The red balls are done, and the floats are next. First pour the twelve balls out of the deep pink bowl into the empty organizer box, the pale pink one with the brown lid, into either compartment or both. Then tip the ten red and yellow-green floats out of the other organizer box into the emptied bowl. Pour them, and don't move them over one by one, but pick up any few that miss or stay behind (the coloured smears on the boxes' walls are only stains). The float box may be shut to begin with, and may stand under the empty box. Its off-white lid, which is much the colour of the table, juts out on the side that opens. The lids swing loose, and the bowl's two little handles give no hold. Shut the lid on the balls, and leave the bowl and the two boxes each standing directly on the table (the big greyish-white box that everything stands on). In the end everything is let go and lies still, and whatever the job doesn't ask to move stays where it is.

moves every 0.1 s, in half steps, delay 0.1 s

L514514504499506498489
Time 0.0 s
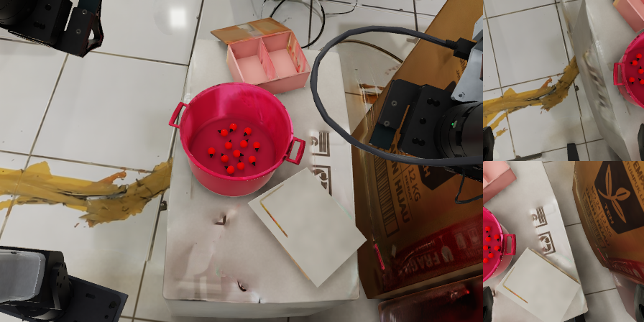C565 R561596305517586548595499468098 L455601336515589542595499468098

L527528509497514500489
L556560520493528498484
L583580531493542495489
L602600542491552492484
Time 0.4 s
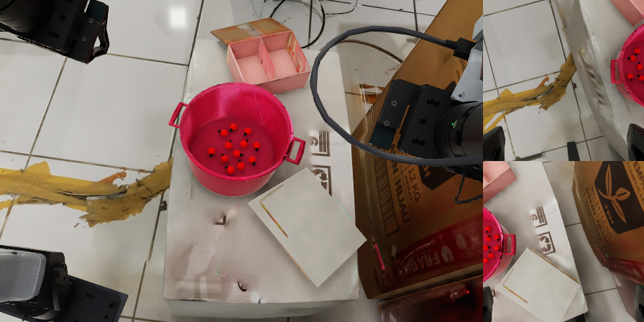C565 R561596305517586548595499468098 L459608337518591538592498462081

L611604547493556491489
L616602551496558488483
L618598550497560487488
L617594548497560487488
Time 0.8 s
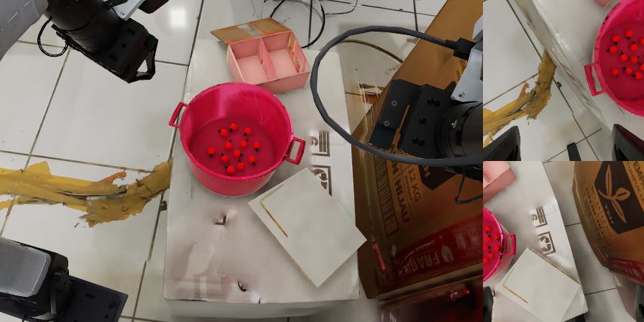C565 R561596305517586548595499468098 L475627342528593523579492439060

L614594545497558487493
L593574534497550487500
L573550524500540487500
L546512517503526488500
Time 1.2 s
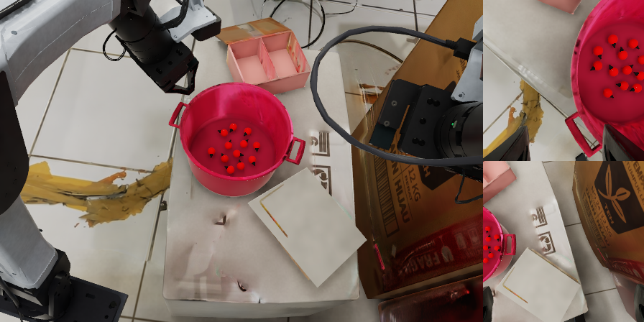C565 R561596305517586548595499468098 L489645348535593509560485422050

L531488511507516489500
L522482505505510491500
L517486502502508493500
L514486499501506494500
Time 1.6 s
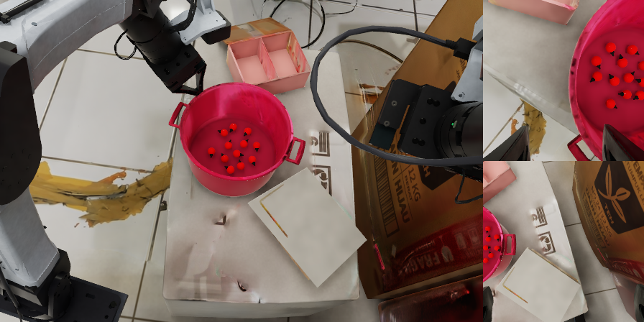C565 R561596305517586548595499468098 L492646350537592508555485417050

L513486497501506494500
L512490496499504496500
L506496495
L502498496
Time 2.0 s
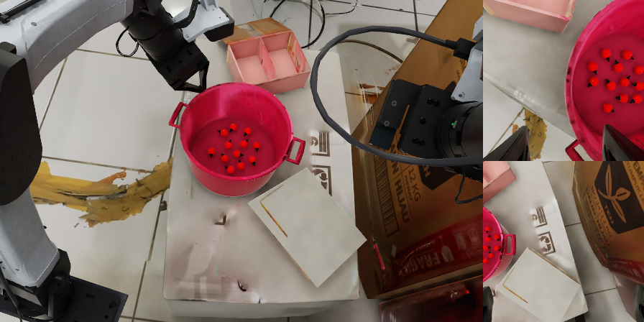C565 R561596305517586548595499468098 L494645350540591509552485416050

hold
hold
hold
hold
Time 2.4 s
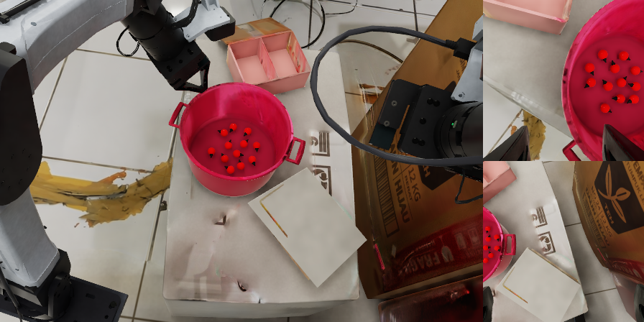C565 R561596305517586548595499468098 L494644350540591508552484416050

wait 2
L504508502
L510516503
L520532502
L528548503
L529560505
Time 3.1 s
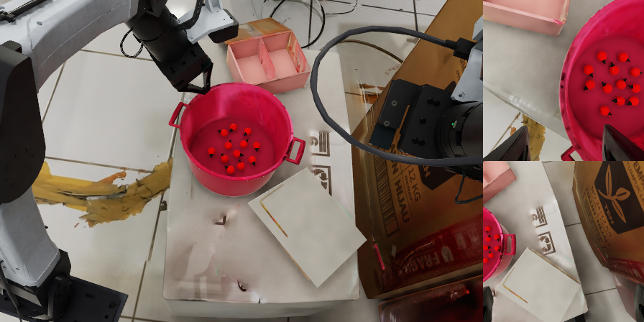C565 R561596305517586548595499468098 L496646350541591507551484415050

L527566505498494501500
L520560510500492500500
L517552509501492502500
L510538510501494502500
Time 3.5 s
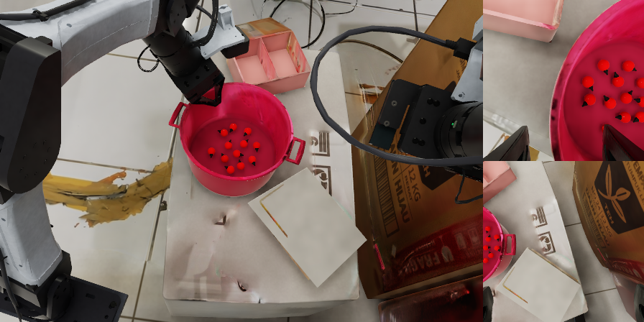C565 R561596305517586548595499468098 L501654349541591506550483415050

L506530508501494502500
L499522506501494502500
L497518502500494503500
L496518498500494503460
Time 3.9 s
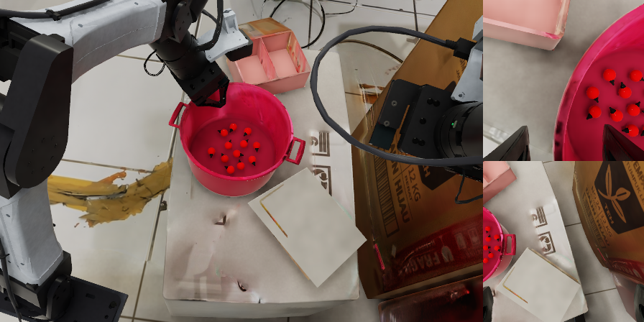C565 R561596305517586548595499468098 L503657351542591507551483415050

L495516497498496504460
L495516497498496504468
L495516497498496504489
L495514497
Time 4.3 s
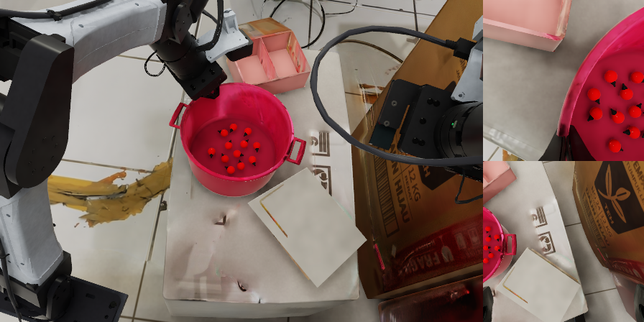C565 R561596305517586548595499468098 L503657351542591507551483416003

L493514498
L493514498
L493514498
L493514498
L493514498
L493514498
L493514498
L493514498
L493514498
L493514498
L493502498
L496490498
L493458498
L492426499501498504498
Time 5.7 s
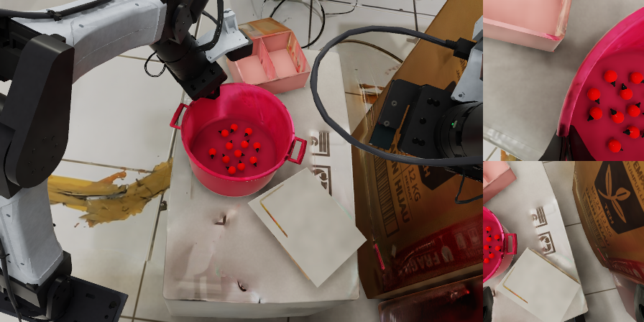C565 R561596305517586548595499468098 L503657351542590507552482416003

L489388509510494503498
L487358516518490496498
L491340530529482492498
L495330542541474488498
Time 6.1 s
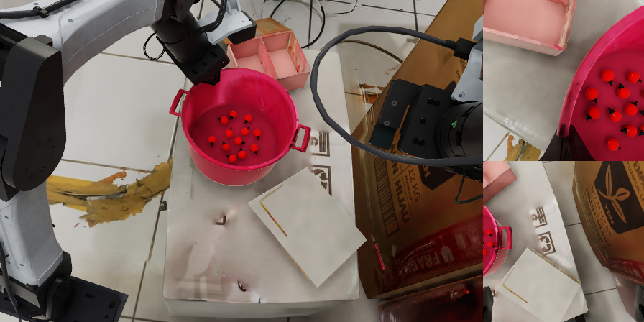C565 R561596305517586548595499468098 L503646353540591511554486417002

L503334562551468488498
L508344575559464487498
L518352590565462489498
L519350602569458491498
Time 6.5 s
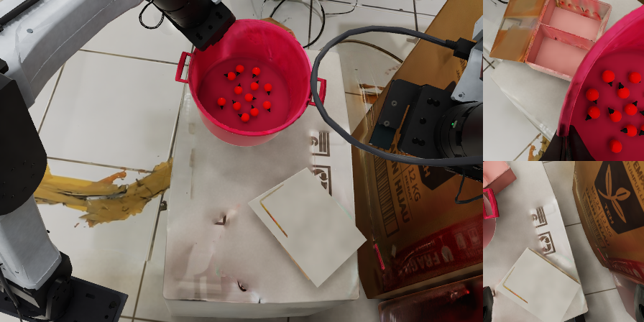C565 R561596305517586548595499468098 L504628362539585535565502424002

L517346616574458497498
L517346629578460502498
L514370641575464512498
L510398645573468522498
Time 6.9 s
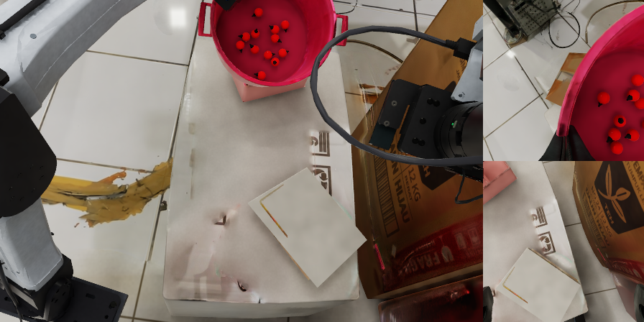C565 R561596305517586548595499468098 L509611377530570565575525439002

L501418644568476531498
L495422639565486538498
L491420611557492534498
L487420587549496527498
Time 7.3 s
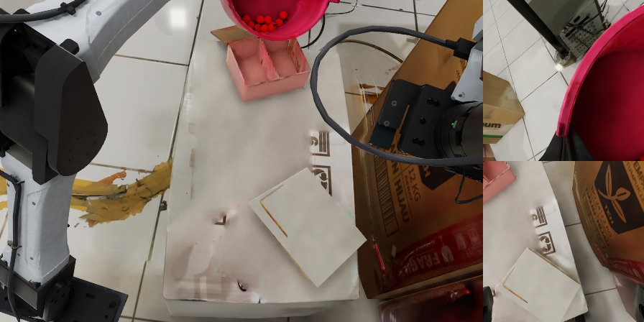C565 R561596305517586548595499468098 L512609398514555582572551453002

L487422551538498516498
L486424534531498506498
L486430524524496499498
L485434520522496495498
